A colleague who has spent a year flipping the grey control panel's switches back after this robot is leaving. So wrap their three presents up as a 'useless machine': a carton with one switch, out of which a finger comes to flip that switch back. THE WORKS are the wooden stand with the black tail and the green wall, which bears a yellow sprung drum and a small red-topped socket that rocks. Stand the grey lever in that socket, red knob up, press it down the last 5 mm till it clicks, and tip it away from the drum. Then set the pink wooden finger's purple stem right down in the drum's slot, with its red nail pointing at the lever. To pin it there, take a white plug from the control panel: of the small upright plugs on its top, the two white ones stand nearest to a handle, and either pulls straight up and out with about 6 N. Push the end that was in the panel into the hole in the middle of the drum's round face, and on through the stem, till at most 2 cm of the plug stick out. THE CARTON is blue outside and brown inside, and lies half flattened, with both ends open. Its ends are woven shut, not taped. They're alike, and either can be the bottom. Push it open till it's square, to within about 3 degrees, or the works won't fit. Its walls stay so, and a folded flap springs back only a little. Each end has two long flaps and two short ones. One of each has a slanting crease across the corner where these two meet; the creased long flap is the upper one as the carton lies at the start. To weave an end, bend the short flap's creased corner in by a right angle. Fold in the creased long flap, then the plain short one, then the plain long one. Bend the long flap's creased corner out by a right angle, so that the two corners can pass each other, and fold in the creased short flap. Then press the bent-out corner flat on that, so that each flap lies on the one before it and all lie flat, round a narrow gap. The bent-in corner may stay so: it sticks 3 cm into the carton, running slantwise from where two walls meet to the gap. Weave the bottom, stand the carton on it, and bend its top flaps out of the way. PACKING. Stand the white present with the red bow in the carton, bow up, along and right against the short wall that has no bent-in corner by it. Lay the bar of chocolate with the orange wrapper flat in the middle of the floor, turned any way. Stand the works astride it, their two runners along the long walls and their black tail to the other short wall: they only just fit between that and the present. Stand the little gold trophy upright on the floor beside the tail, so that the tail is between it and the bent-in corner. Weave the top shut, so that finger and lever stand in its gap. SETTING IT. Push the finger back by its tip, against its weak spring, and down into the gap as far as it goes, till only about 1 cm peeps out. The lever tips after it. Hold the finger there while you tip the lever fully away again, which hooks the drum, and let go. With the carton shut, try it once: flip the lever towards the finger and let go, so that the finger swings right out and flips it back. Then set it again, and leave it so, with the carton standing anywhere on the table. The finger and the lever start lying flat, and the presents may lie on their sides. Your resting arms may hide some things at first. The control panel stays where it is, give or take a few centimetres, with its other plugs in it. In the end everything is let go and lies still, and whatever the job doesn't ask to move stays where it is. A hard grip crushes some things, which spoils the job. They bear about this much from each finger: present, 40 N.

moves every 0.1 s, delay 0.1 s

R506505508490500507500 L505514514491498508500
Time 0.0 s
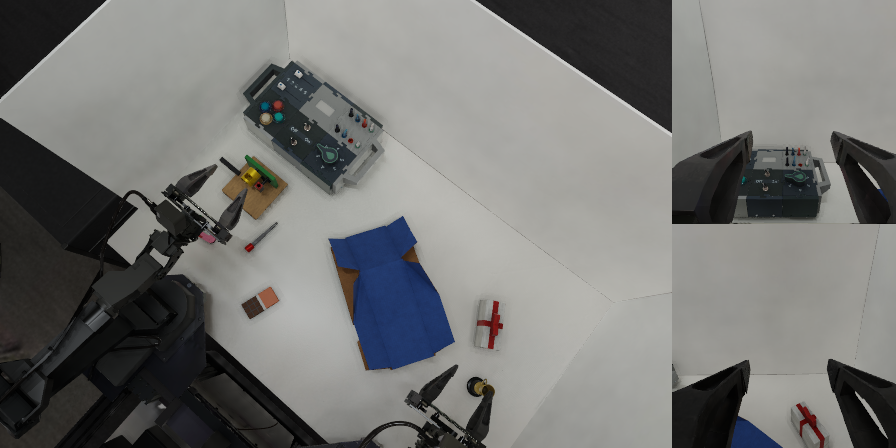C578 R562723225560502580580504440067 L451717318563496578578503437069

R511511517480499515500 L511528528481497515500
R513511520475499519500 L512535536475496520500
R512510518474499520500 L510536537474495520500
R507510512473499520500 L507536533475496520500
R504508507473499520500 L504536530476497520500
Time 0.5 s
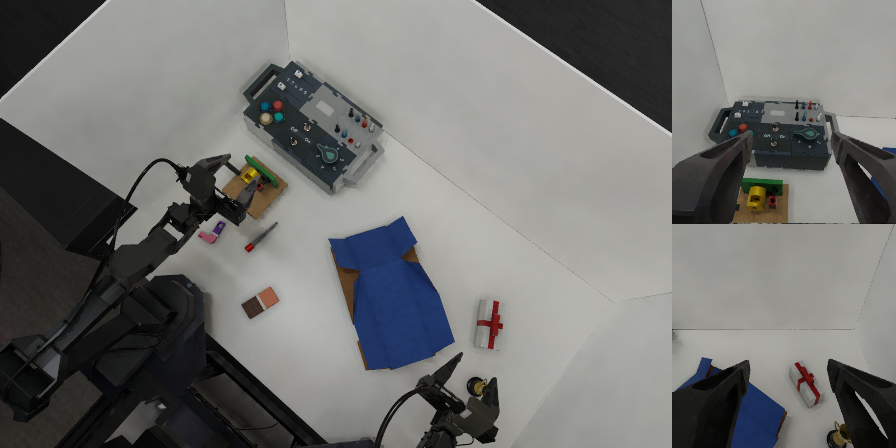C578 R566730231554542573580503439067 L455732329555536576580503440069

R501506500473500519500 L502530526486504524500
R498504497474500519500 L501522523494510527500
R495500492474500519500 L501517520498515527500
R492497490473500519500 L501516519499517527500
R490491486473500519500 L499516519499518526477
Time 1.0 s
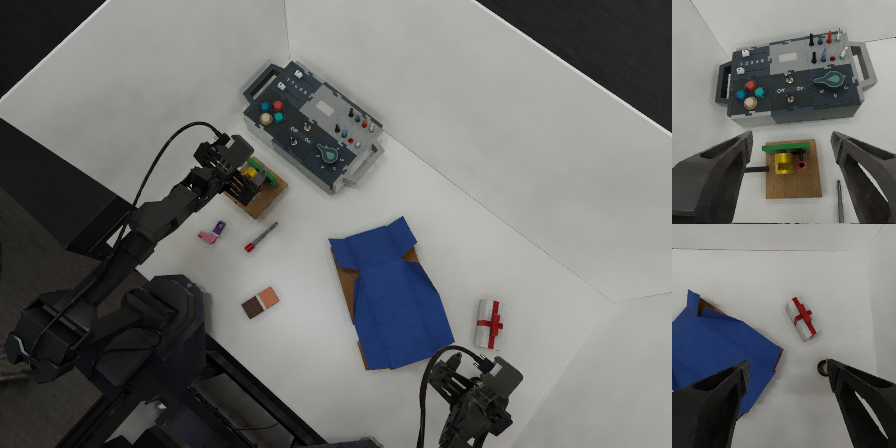C578 R566735229534582545579501439067 L455748339540569561568523430069

R489487483474500519500 L498516519498519525477
R492488490484500511500 L497516518497521524475
R496490496494500504500 L497517517497522523486
R499492501 L496517516495523522491
R500492502 L496517515495524521500
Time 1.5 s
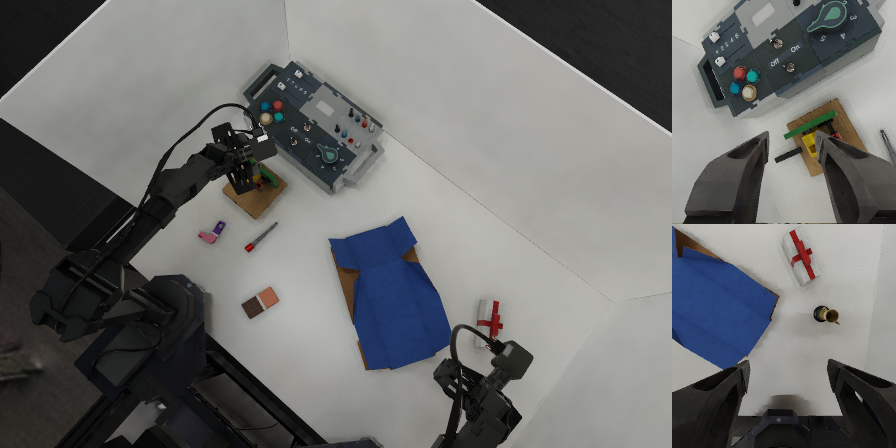C578 R563734224516597519579499438067 L453760346526586545528538412039

R500492503 L494517514493525519500
R500492503 L494517513493525518500
R499494502 L493518513492525516500
R499496501 L493518511491526515500
R500497500 L492518510489527513500
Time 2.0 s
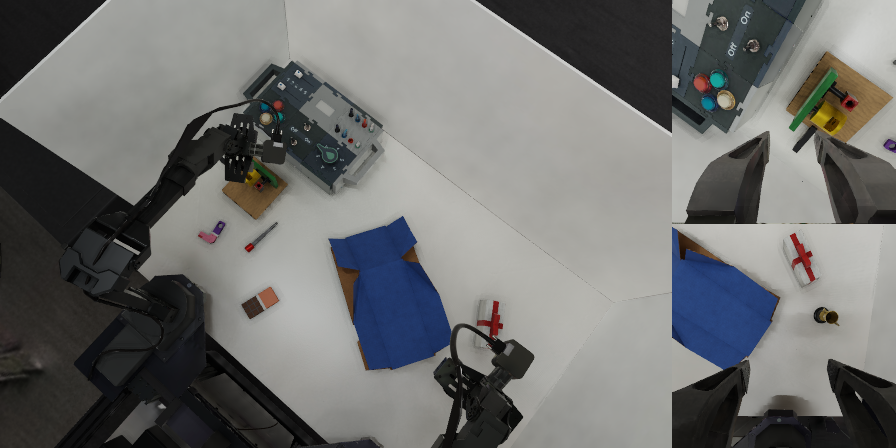C578 R563732224516597520579499438067 L450773351511596524479526406038

R500498500 L492518510488528511500
L491517509488528509500
L491518507487528508500
L495507505492517504500
L500497504498507501500
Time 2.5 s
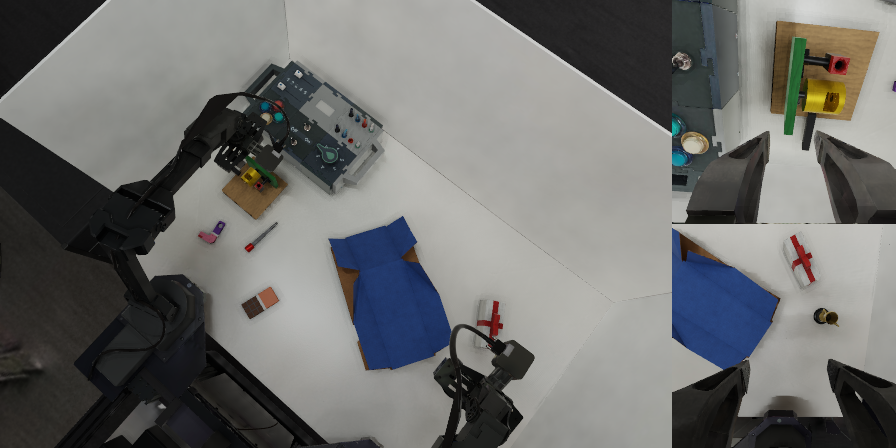C578 R563732224517596520579499438067 L445785353500600500438500421038

L503490504
L503489503
L503489503
L503489503
L503489503
L502491502
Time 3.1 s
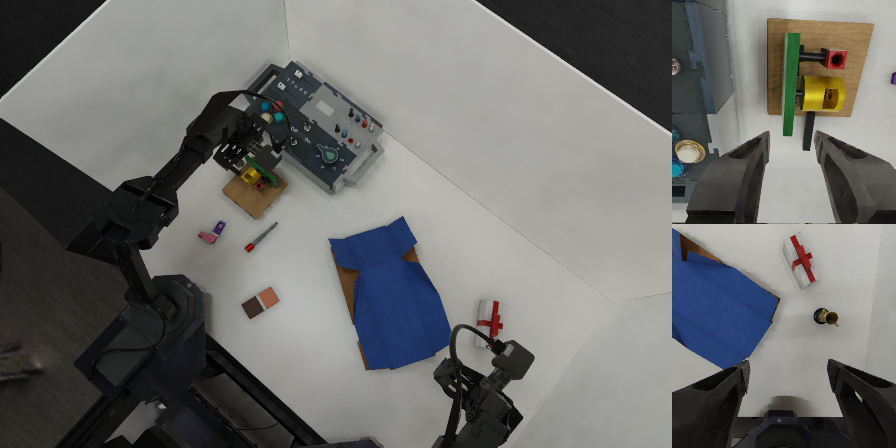C578 R563732224517596520579499438067 L445786354499600499436498423038

L502492502
L501495500
L501498500
hold
hold
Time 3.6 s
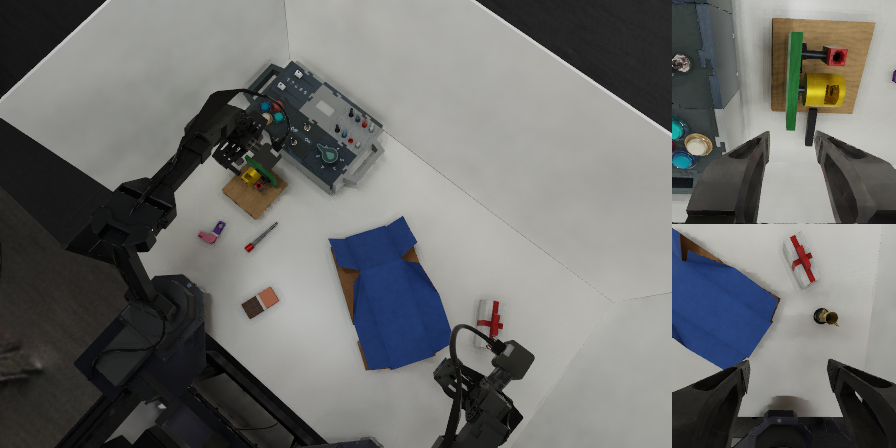C578 R563732224517596520579499438067 L445784355499600500436500423038

hold
L499510500499499500500
L498518500
L498520499498499500500
L496524497496499500500
L496524496496500501500
L495523496497499501500
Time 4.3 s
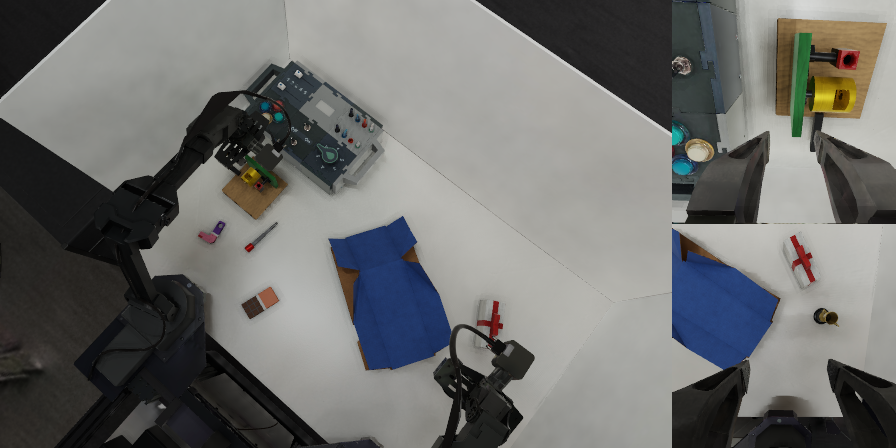C578 R563732224517596520579499438067 L446787356501600501436501423038

L495519496497499501500
L495517496
L496518495497500501500
L496518496
L495518495
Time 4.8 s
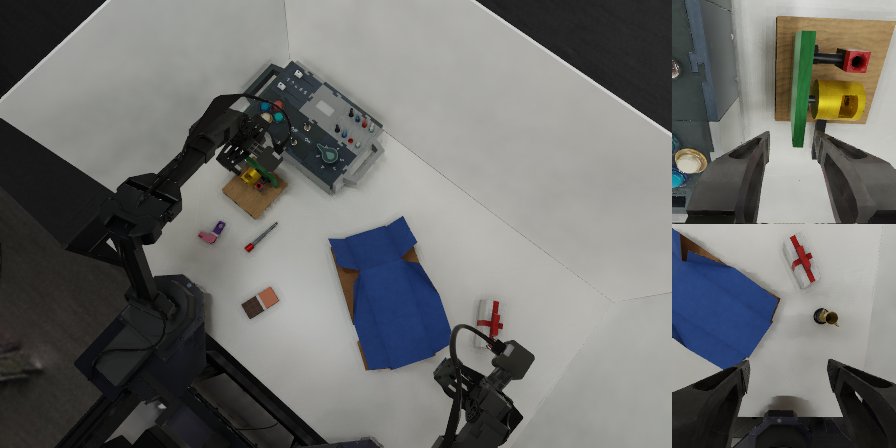C578 R563732224517596520579499438067 L446791356501600501436501423038

L495517495
L495515495
L495512496
L495510496
L496509496
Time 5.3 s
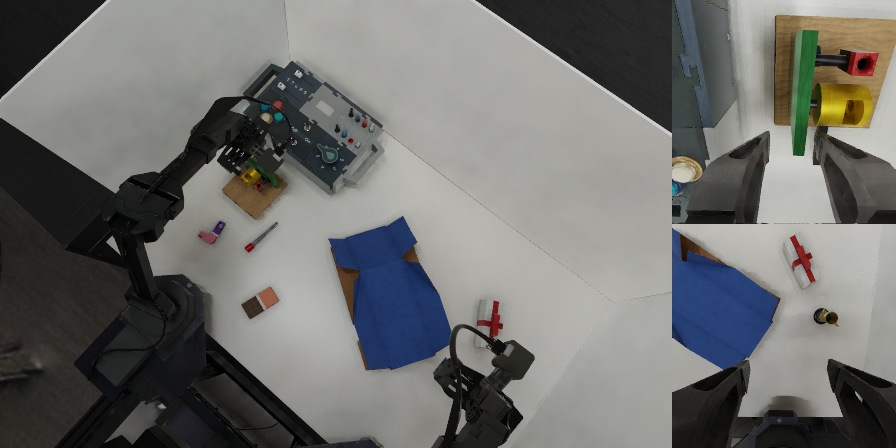C578 R563732224517596520579499438067 L446794356501600500435501424038

L496509496498499501462
L495509496498499501462
L497507496498499501475
L498505497499499501491
L497504498499499501490
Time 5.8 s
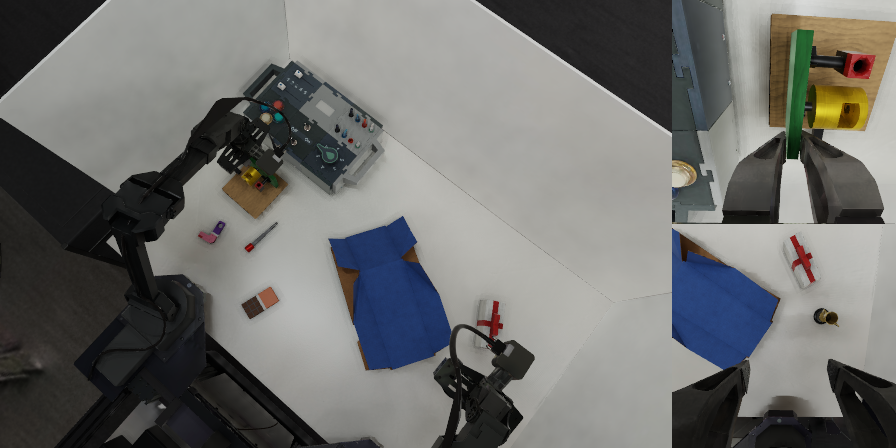C578 R563732224517596520579499438067 L446795355501600500436500424010

L498504499499499501490
L498505498
L497504498
L497504498
L498504498
L498504498
L497504498
L498504498
L497504498
L495498497499495501490
L494492495499491501490
L490493492499481500490
L486493491500474500490
L484494491501471500490
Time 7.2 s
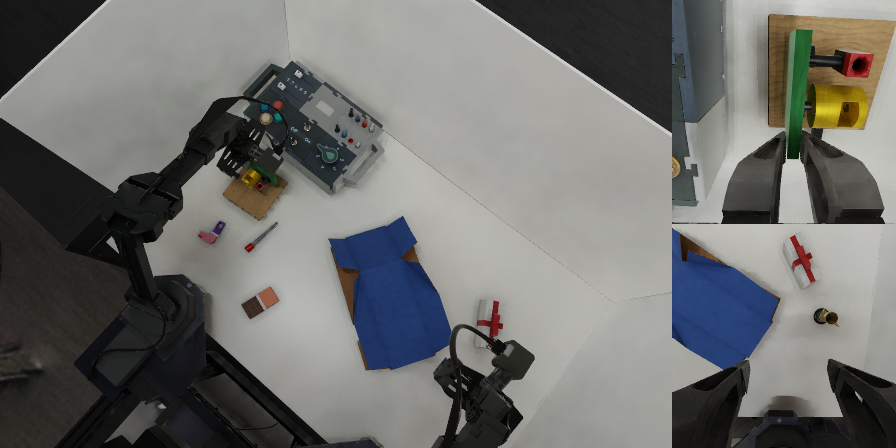C578 R563732224517596520579499438067 L444795353500600498448498415010

L484494492501470500490
L485494492501470500490
L485494492502470500490
L485493492502470500490
L485493493502470500490
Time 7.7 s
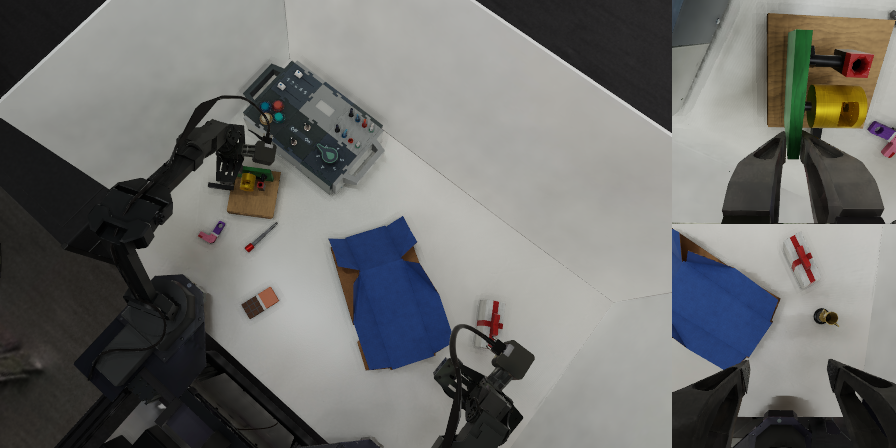C578 R563732224517596520579499438067 L437795348500600497491497400010

L485493493502470500490
L486493493503470500490
L485493493503470500490
L485494493502471500490
L486494494502471499490
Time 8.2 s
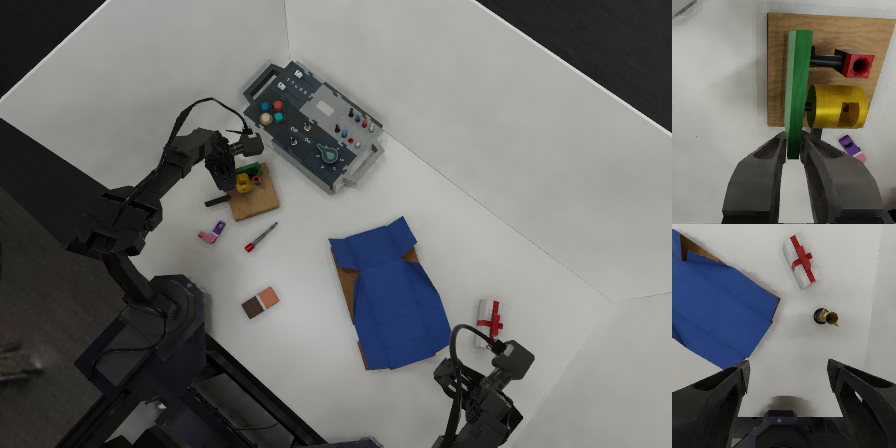C578 R563732224517596520579499438067 L430795344500600497537497407010

L487494495503472499490
L491499497503481500490
L495504499503489500490
L498503501502495500490
L498503501
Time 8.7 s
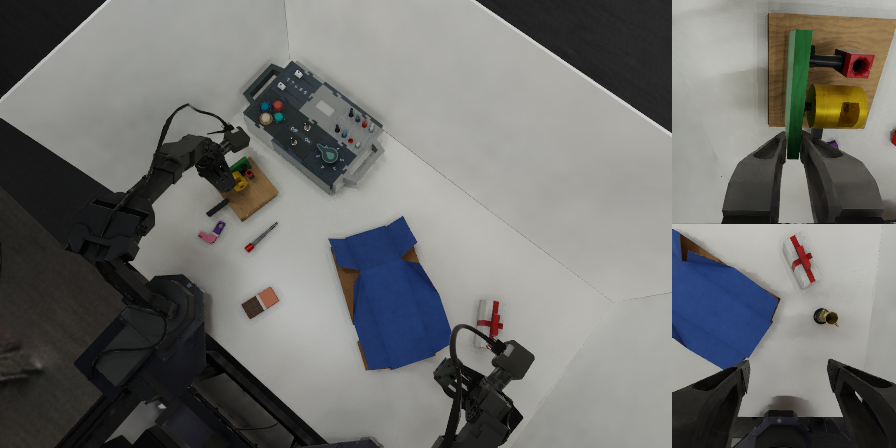C578 R563732224517596520579499438067 L426795341501600499563499423010

L498503500
L498503500
L498503500
L498503500
L498503500
L498503500
L498503500
L499501500500499500520
L501500500500500500520
L500489500500500500517
L500478500499500500505
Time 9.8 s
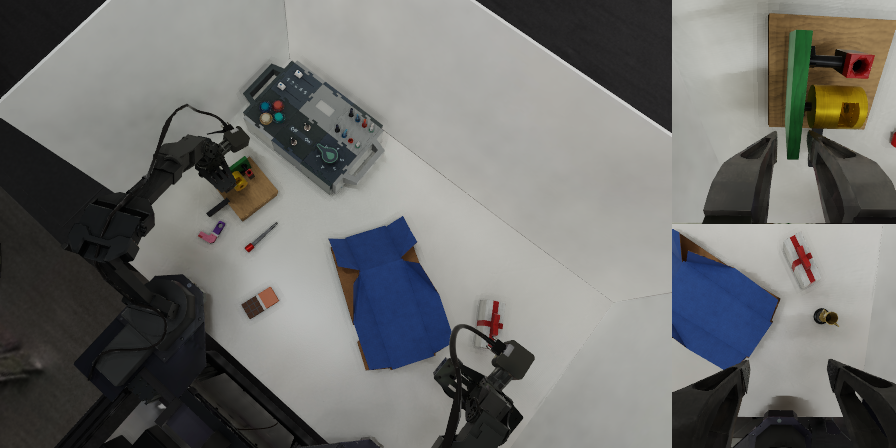C578 R563732224517596520579499438067 L426795341501600499564498423026

L500468501
L501463505
L501474505
L501485505
L500493504
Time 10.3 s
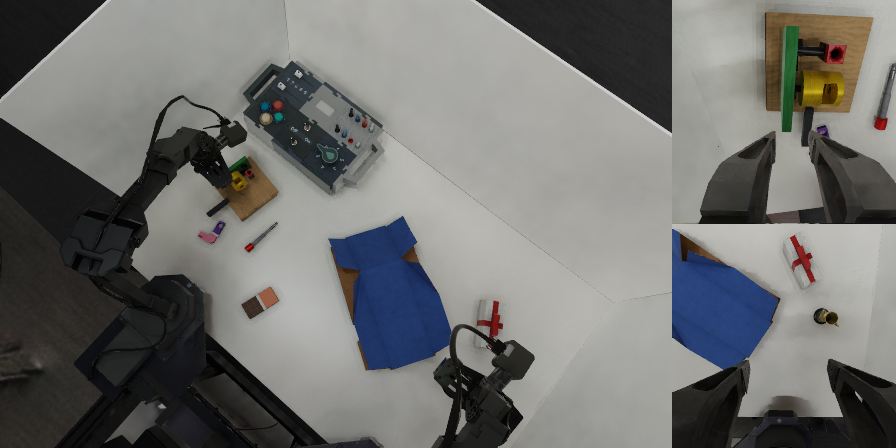C578 R563732224517596520579499438067 L426786340501600496563497423027

L500494505
L500495505
L500495504
L500498502
L500498501
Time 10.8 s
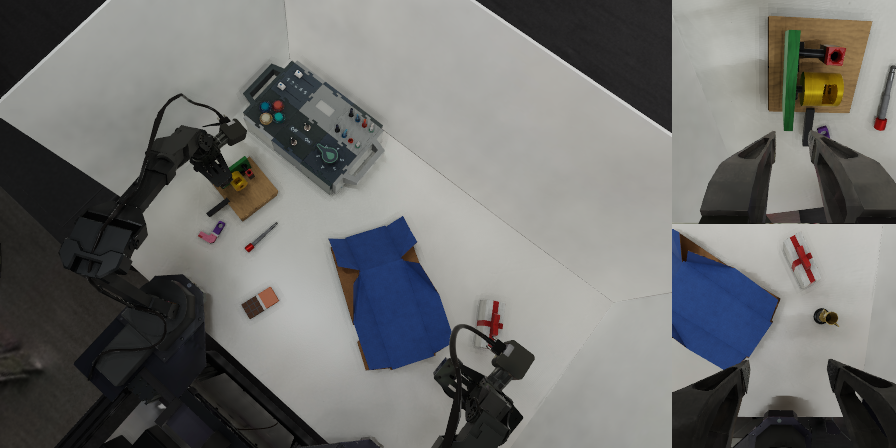C578 R563732224517596520579499438067 L426784341501600498564497423027

hold
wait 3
L515500483
L530500465
L541501451
L544503446499503501500
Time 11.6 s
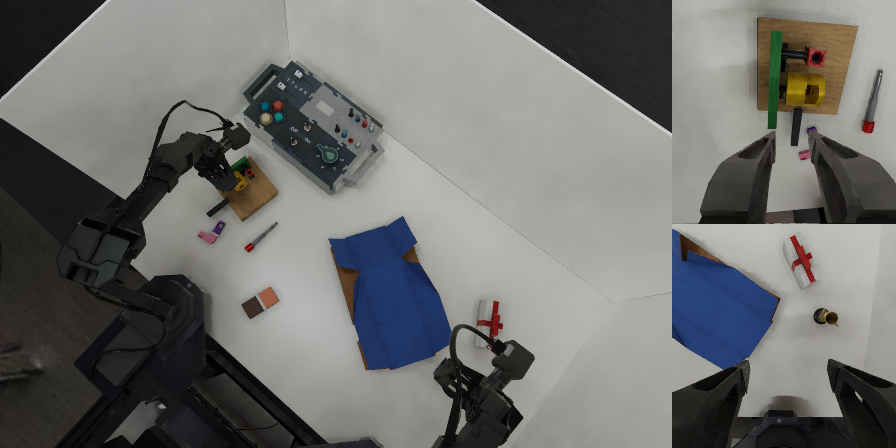C578 R563732224517596520579499438067 L432783336501600499566499425027

L537519449499500501500
L530534453499498502500
L523544453499497502517
L519548450498497502517
L510552459498498502511
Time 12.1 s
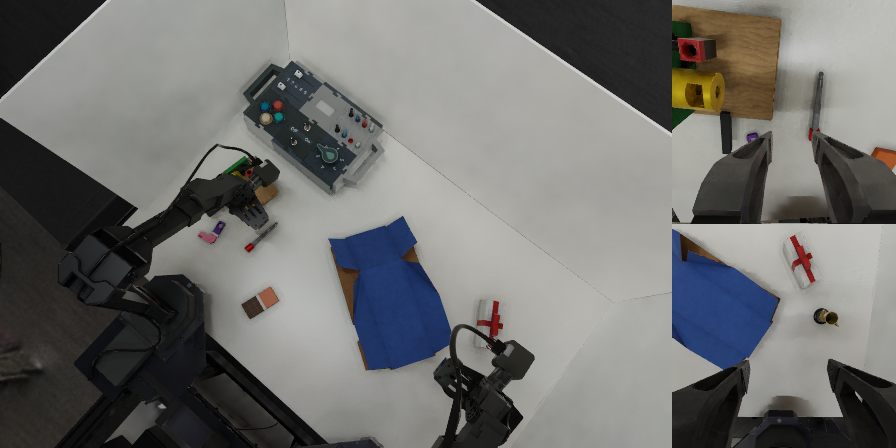C578 R563732224517596520579499438067 L447792316501600501569500428037

L504554469498500503500
L499538482498500503500
L496521488498501502500
L495510491498501502500
L494507491498501502500
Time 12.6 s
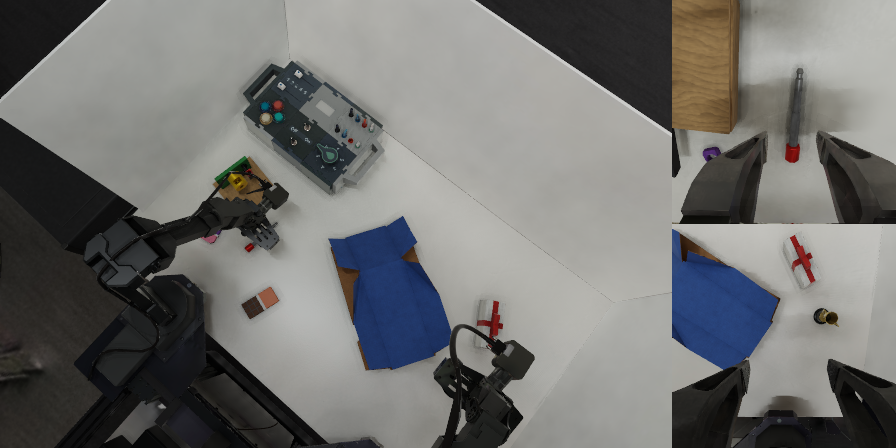C578 R563732224517596520579499438067 L451805309501600501571500430042

L494507491497501503500
L495507491497501502500
L496505493
L498503496
L499502498
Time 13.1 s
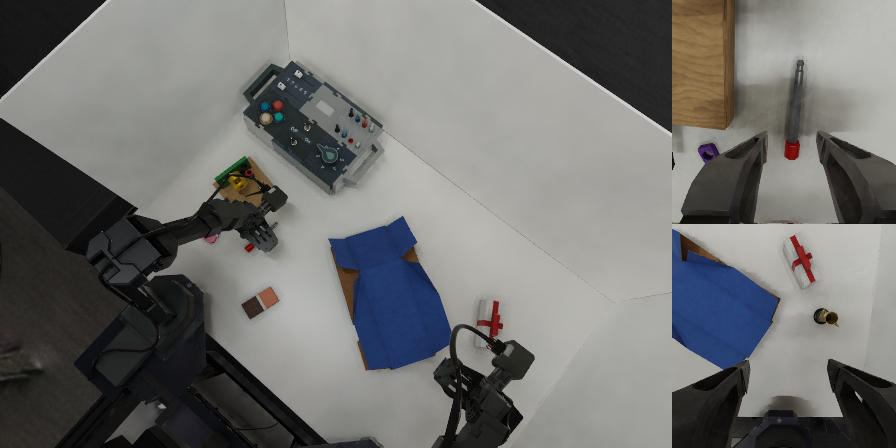C578 R563732224517596520579499438067 L449807307499600499571500430042

L499501498
hold
hold
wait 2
L501503500
L500505499
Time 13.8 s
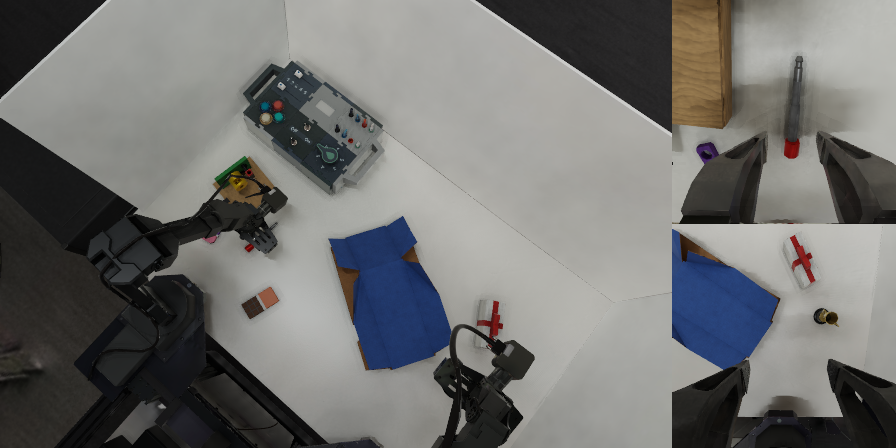C578 R563732224517596520579499438067 L449807307499600499571500429042

L500505499
L499506498501501501500
L499508497
L499506498
L499506498
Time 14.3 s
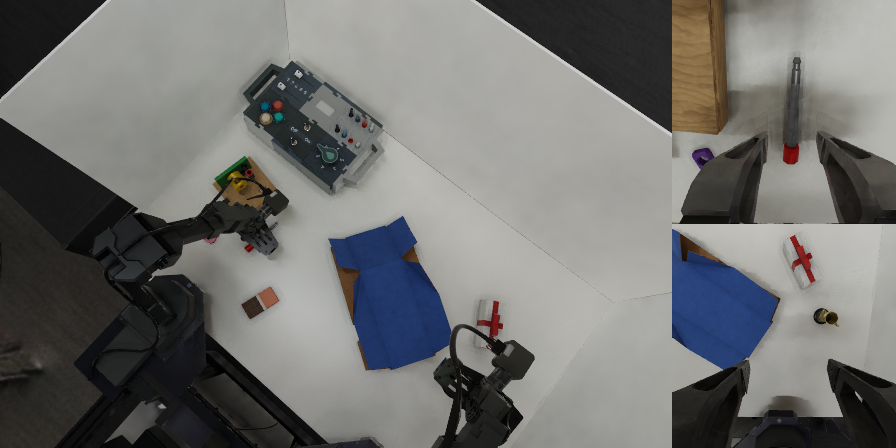C578 R563732224517596520579499438067 L449809306499600500569500428042

L498507498
L499506498
L499507497
L498508497
L499506498
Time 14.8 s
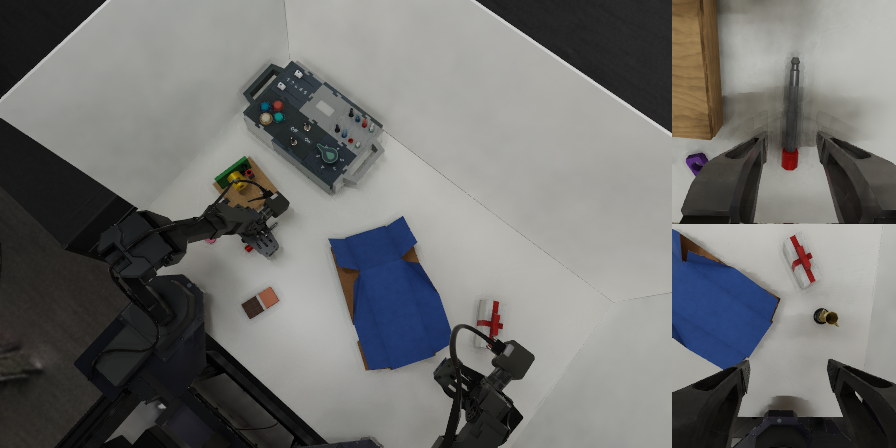C578 R563732224517596520579499438067 L450812306499600500569501428042

L499504499
L499504499
L499505499
L499505499
L498505500
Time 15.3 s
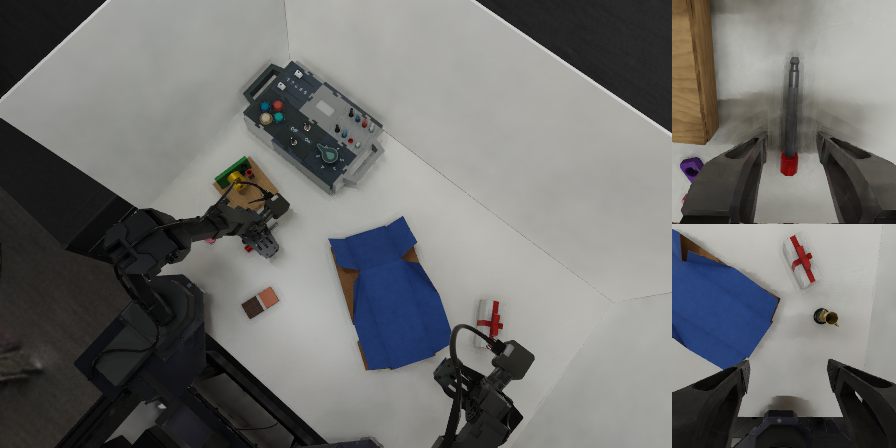C578 R563732224517596520579499438067 L449814305499600500569501428042

L498504500
L499504499
L499504499
L498505500
L498505500
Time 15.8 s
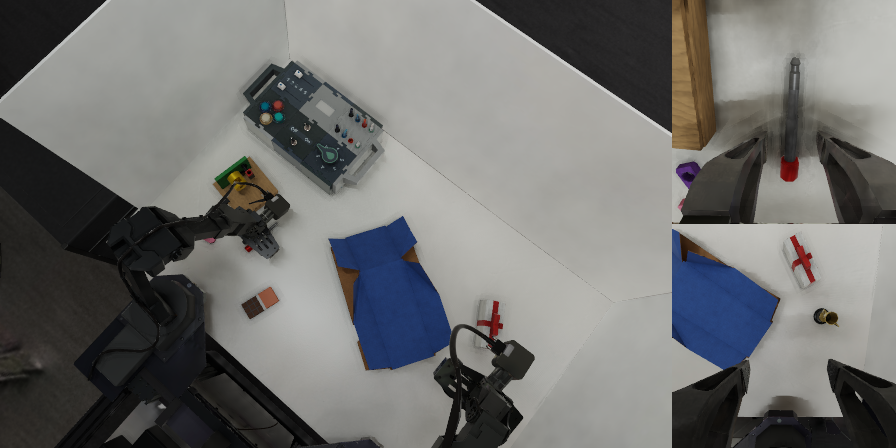C578 R563732224517596520579499438067 L449815305499600500569501428042

L500500500500500500500
hold
L500499500
L499499499
L499498500
L499498500
L499497500
L500496501
L500497501500500500460
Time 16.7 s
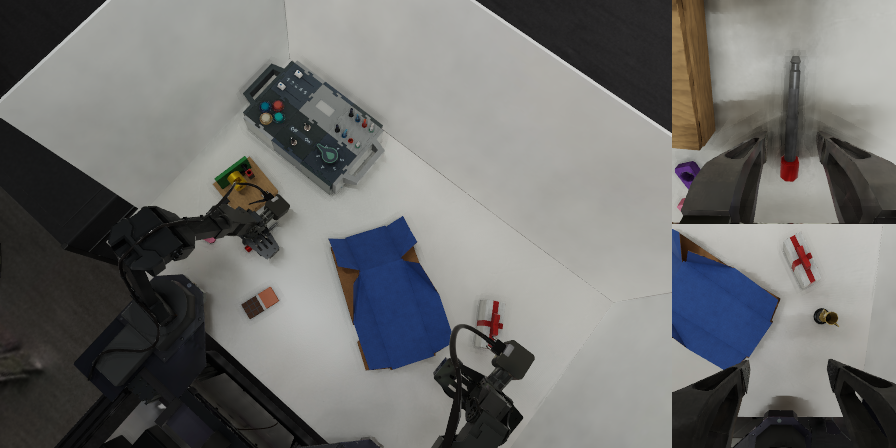C578 R563732224517596520579499438067 L449816305498600499569501428042

L500497501501500499460
L500497501501500499470
L500497501501500499488
L501498501500500500492
L500499501500499500492
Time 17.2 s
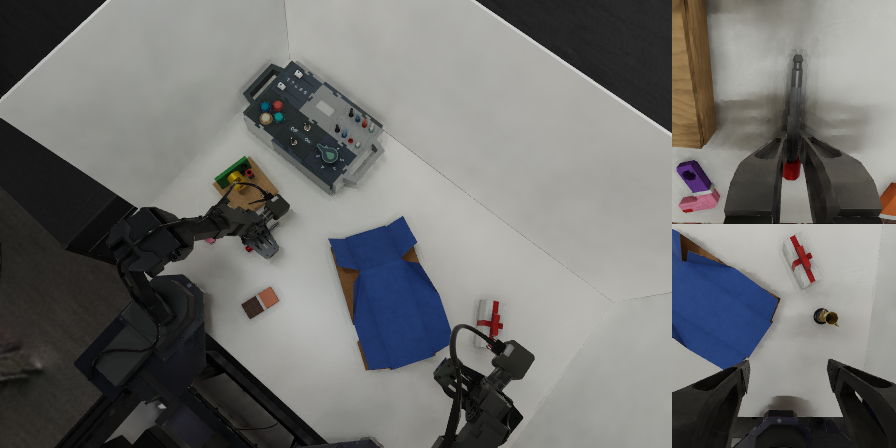C578 R563732224517596520579499438067 L449815305499600500569501428009

L499500500500500500492
hold
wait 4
L501476500
L500454499
L499442499500501501492
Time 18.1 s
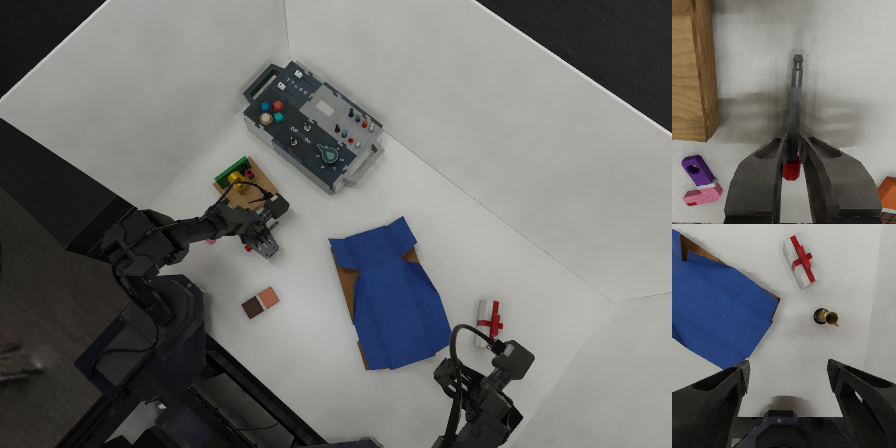C578 R563732224517596520579499438067 L449810305499600500569501427009

L498442500500502502492
L494462502500510508492
L489481502499517514492
L485494504499523518492
L484499507499525520492
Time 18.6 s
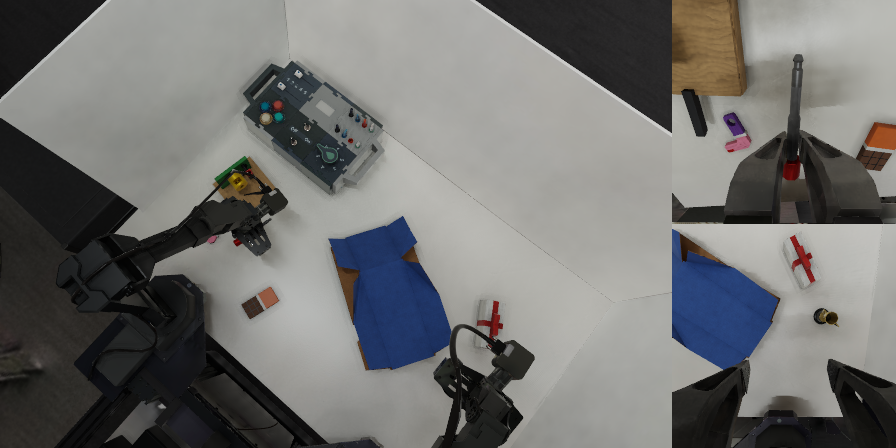C578 R563732224517596520579499438067 L445793304488599500558507419009

L484500510499526522492
L485498512500526522492
L486496515500525523492
L487494518501524523492
L489491520501524524492
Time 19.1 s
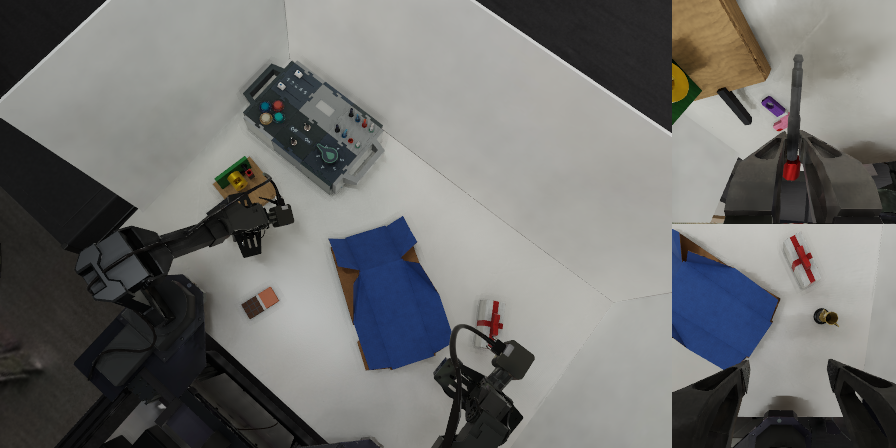C578 R563732224517596520579499438067 L438792308459591509519518403009

L492489522502524524492
L496486524503524525492
L499484525503523525492
L503481526504522525492
L506479527505522525492
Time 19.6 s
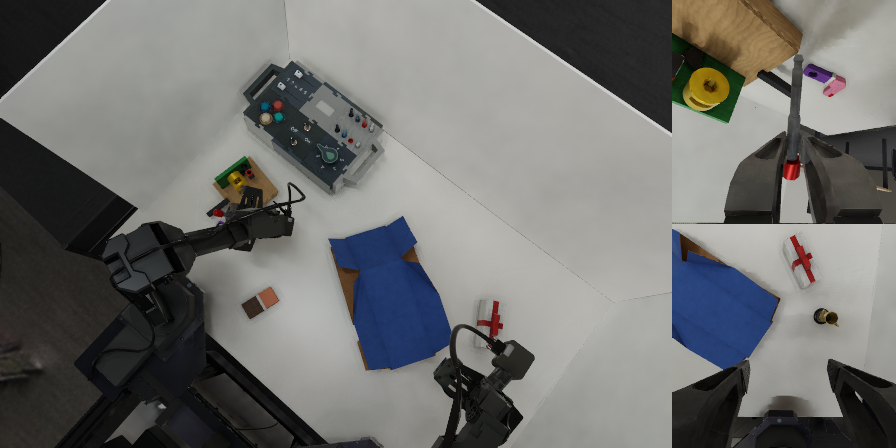C578 R563732224517596520579499438067 L434787317436571530476519405009

L511477527507522526492
L516476526508522526492
L521474524509521526492
L525472523509520526492
L531470521511520525492
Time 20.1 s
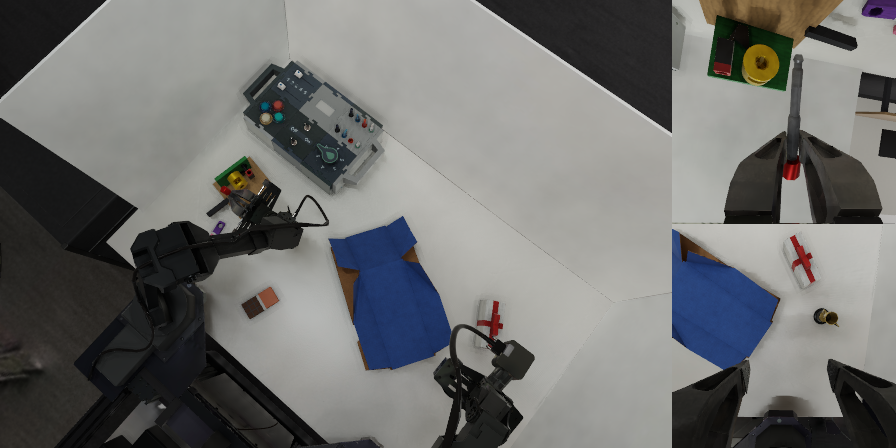C578 R563732224517596520579499438067 L439777328429540558441510420009

L535469518513520525492
L530472519512517522492
L523477521511514518492
L502487530508508510492
L484495538505504505492
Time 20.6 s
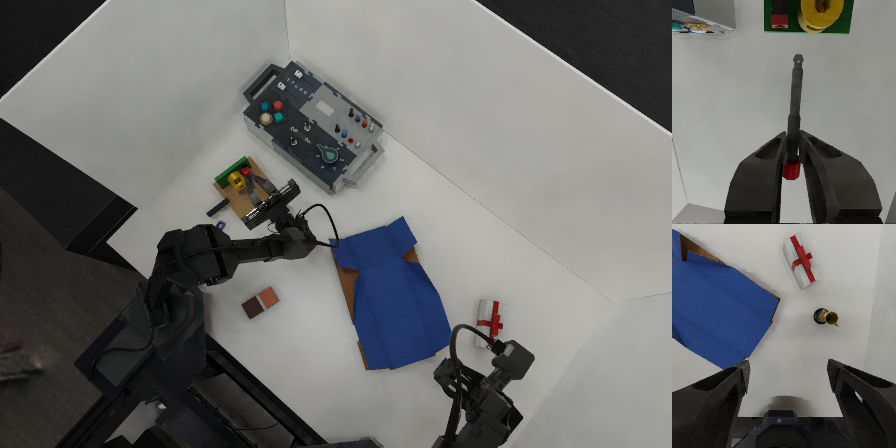C578 R563732224517596520579499438067 L450766336439509579421498439009

L482499529
L489501515
L499500503
hold
hold
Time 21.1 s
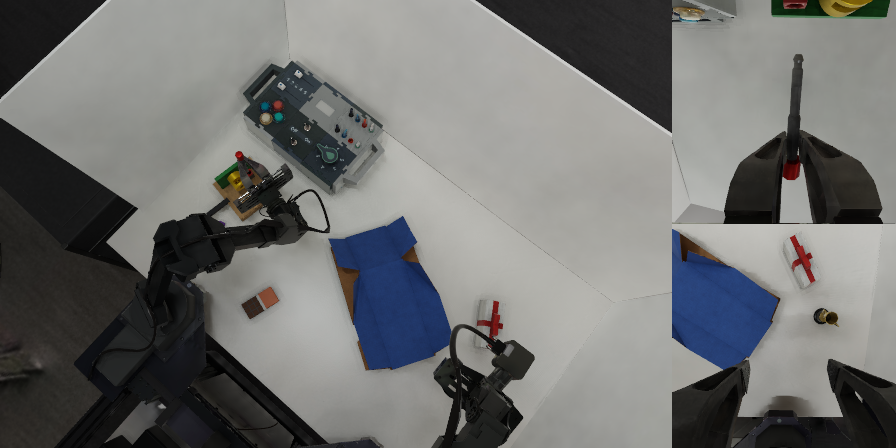C578 R563732224517596520579499438067 L445765345440506580420498440009

hold
hold
hold
hold
hold
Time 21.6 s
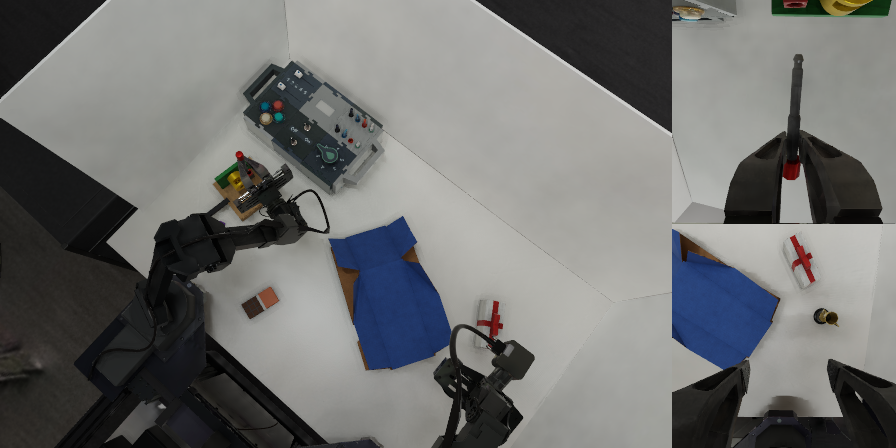C578 R563732224517596520579499438067 L445765345440505580420497440009

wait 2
L501506501
L502510501
L502512501
L503509502
L503507502
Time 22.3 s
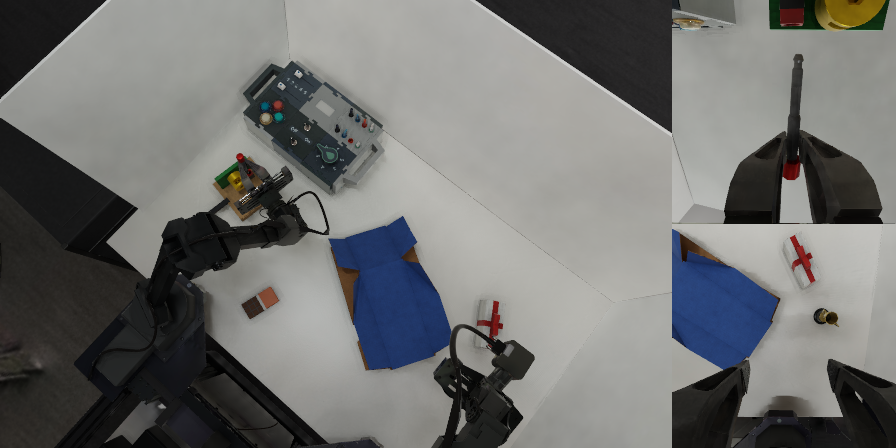C578 R563732224517596520579499438067 L445769345440505580420496440009

L503507502500500498492
L503508502
L503508502
L503507502
L503504502
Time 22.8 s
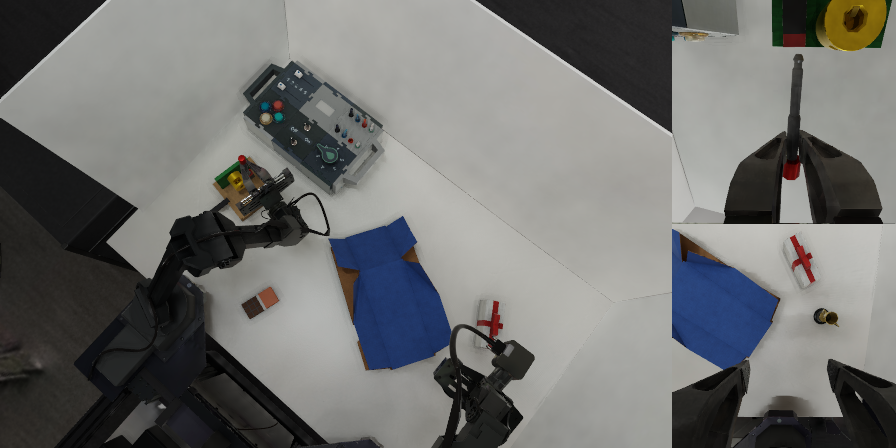C578 R563732224517596520579499438067 L446772345440505580420497440009

L502501501
L502500501
L502500501
hold
hold
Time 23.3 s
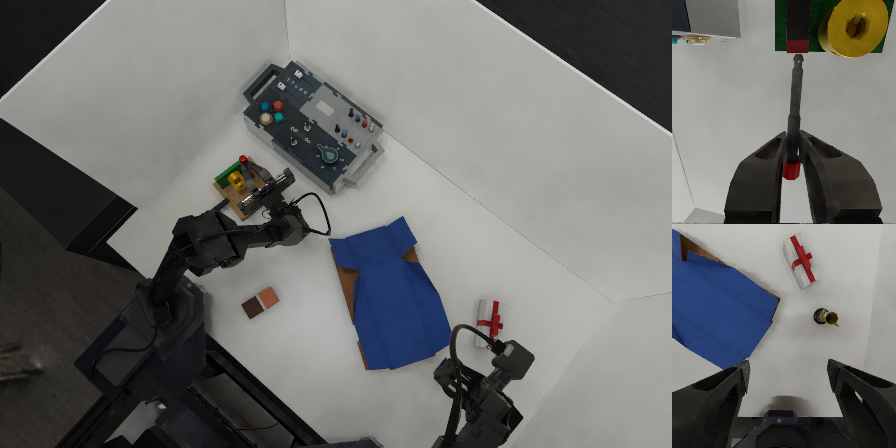C578 R563732224517596520579499438067 L446773345440505580420497440009

hold
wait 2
L499502501
L498505501
L498505501
L498508501
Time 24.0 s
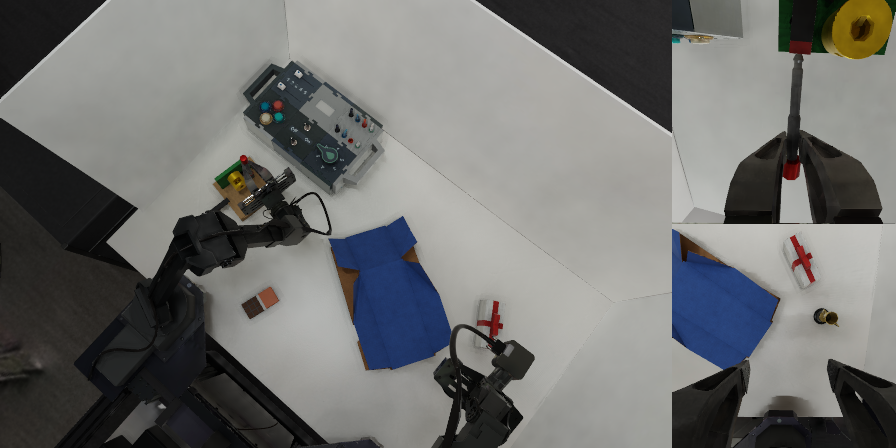C578 R563732224517596520579499438067 L446773345441505580420498441009

L500500500500500500492
L500500500
hold
hold
L498496500
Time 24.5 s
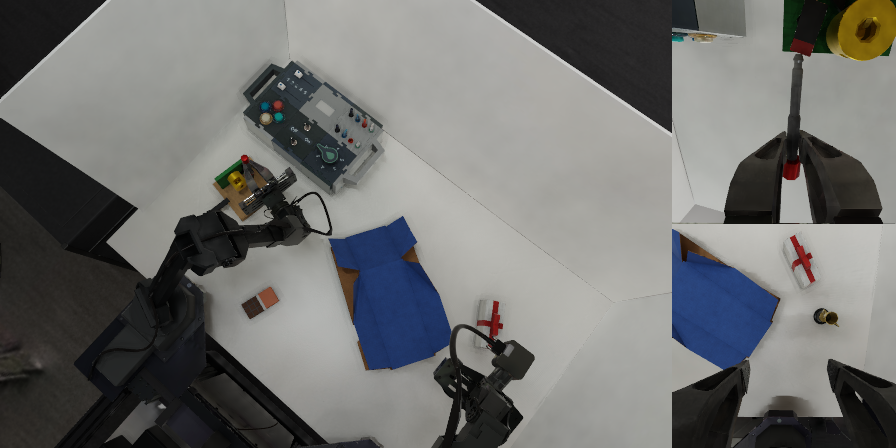C578 R563732224517596520579499438067 L447773346441505581419499441009

L498492500
L499493500
L499494500
L499495500
L499495500
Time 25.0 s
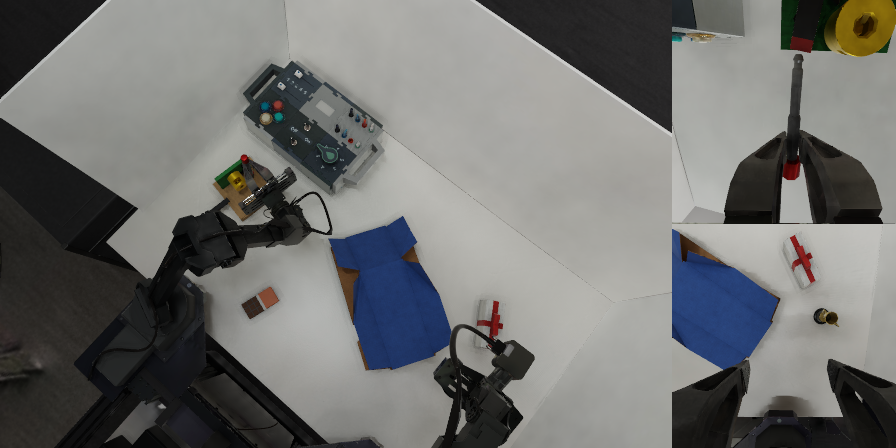C578 R563732224517596520579499438067 L447772346441505580420498441009

L499496500
L499496501
L499497500
L500498500
hold
hold
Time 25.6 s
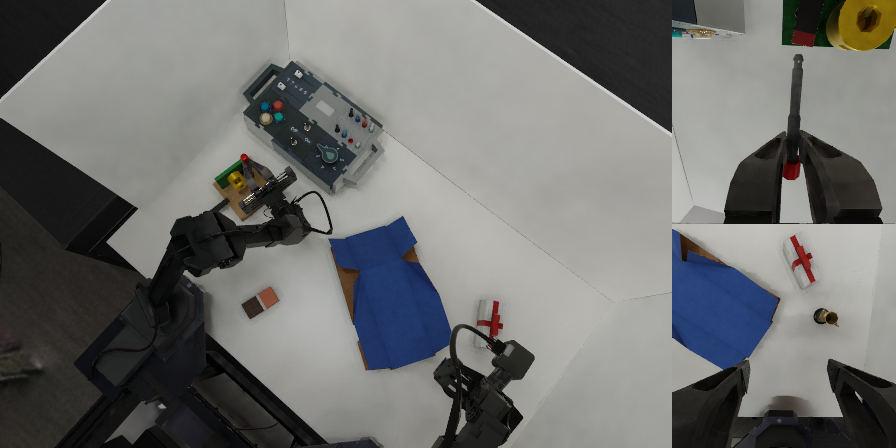C578 R563732224517596520579499438067 L447771346441506580419499441009

hold
L501500502497500504492
L503501505494500507492
L503502505494500507492
L504503506493499507492
L504504507492499508492
L503506507493499507492
